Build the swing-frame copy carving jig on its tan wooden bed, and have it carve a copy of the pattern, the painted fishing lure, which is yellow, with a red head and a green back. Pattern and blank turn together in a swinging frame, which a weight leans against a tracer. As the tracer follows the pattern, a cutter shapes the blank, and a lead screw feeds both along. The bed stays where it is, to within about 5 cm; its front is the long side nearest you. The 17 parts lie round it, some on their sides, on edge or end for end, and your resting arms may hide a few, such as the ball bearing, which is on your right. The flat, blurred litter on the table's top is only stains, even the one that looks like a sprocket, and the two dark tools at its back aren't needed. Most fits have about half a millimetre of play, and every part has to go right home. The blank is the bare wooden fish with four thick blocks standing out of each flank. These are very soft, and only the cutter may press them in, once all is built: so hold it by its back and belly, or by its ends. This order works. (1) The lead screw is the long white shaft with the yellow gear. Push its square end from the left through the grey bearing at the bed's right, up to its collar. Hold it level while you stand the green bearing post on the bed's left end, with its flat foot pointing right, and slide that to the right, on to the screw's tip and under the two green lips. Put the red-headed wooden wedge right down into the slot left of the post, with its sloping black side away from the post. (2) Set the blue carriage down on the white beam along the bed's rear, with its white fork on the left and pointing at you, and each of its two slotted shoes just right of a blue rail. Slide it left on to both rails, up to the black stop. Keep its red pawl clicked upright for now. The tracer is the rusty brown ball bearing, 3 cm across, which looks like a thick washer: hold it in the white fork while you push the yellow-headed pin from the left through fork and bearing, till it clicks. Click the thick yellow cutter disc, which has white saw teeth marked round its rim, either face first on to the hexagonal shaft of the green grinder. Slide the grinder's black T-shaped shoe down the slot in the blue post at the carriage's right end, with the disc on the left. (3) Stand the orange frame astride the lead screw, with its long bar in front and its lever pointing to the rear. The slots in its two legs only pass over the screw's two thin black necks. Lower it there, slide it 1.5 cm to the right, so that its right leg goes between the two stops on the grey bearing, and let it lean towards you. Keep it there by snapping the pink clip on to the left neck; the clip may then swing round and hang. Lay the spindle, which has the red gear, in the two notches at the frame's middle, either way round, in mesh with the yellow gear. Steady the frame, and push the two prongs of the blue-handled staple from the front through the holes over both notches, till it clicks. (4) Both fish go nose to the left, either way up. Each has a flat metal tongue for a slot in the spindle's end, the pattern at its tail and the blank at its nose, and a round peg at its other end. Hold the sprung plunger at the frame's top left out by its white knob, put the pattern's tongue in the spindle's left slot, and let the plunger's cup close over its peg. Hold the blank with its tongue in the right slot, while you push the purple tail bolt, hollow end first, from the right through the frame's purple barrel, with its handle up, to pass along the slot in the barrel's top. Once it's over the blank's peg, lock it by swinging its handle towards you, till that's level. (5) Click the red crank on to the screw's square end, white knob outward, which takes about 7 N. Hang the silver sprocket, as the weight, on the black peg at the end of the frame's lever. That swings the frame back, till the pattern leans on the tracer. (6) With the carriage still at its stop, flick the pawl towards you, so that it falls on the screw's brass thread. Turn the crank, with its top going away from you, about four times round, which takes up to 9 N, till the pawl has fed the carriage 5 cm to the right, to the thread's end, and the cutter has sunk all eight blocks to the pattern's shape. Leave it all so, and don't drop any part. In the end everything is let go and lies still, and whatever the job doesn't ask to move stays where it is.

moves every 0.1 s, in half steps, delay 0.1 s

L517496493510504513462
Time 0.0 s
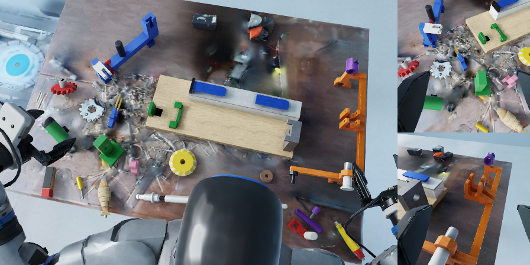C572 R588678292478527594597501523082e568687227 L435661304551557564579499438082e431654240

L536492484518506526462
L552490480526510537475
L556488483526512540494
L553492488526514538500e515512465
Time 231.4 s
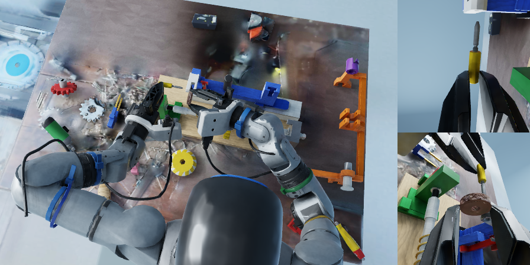C572 R496681327418531548513427568028e558683270 L480681334538513591501599486009e436645274

R504500516500502500490
R503502518
R503502518
R504502516
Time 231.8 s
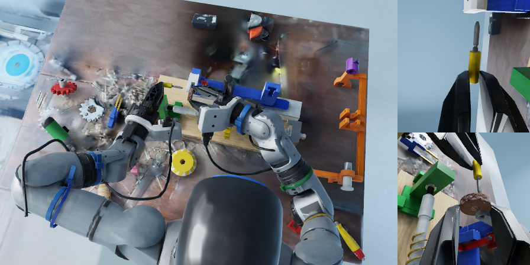C572 R497681329419531549513427567028e557683271 L480681334538513591501599486009e436645274

R504502514
R503502510
R503502506
hold
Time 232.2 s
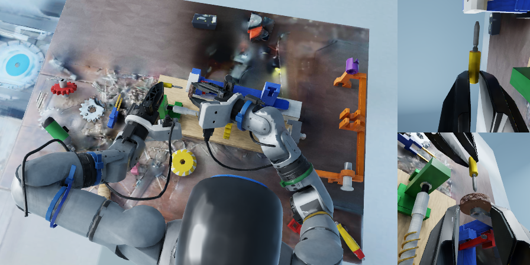C572 R497681331418531549513427567028e557682272 L480681334538513591501599486009e436645274

hold
hold
R502500502498500500490 L504500499498502500491
L508500499494504503491
L508498499
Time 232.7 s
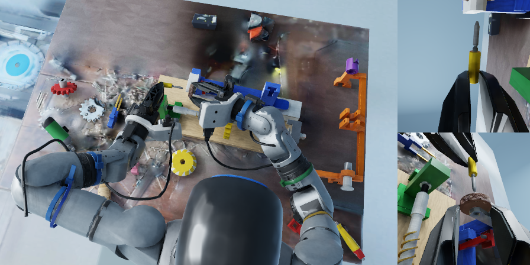C572 R497681331418531549513428568028e557682272 L481681334539514591500599485009e436645274

L504498497
hold
hold
hold
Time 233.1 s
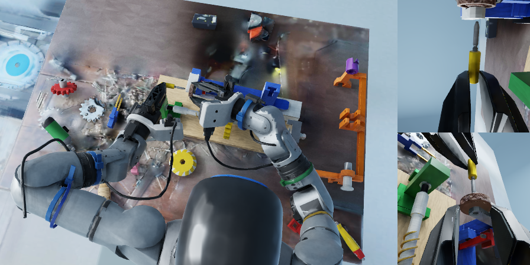C572 R497681331418531549513428568028e557682272 L482681334540516590499599483009e436645274

L500498500
L504500499
L506500499
L508500499
L506498499
